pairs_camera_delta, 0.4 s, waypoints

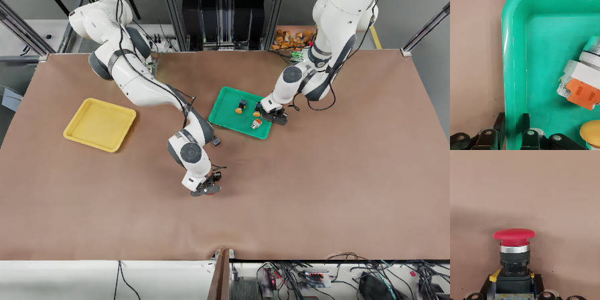R -78 159 911, 9 43 90, -98 22 -1, 37. L 253 -165 1023, 1 34 94, -94 -33 13, 16. Camera 939, -2 -34 -94

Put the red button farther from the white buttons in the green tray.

R: position x=+6 y=-79 z=-58 rotation rx=+0.6 ry=-2.2 rz=-5.3 grip=-37 | L: position x=+3 y=-5 z=+3 rotation rx=+0.2 ry=+0.2 rz=+0.3 grip=-15
